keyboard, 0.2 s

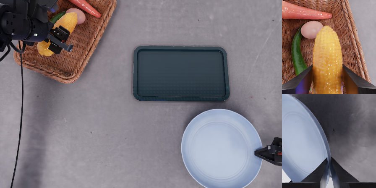R 291 690 43, -59 81 5, 80 59 -10, 5. L -204 635 336, 26 89 38, 82 0 -57, 43. Camera 752, 1 96 27, 100 -1 0

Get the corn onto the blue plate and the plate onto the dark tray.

R> a23 w15 x5 L> d24 r2 s17 e4 x16
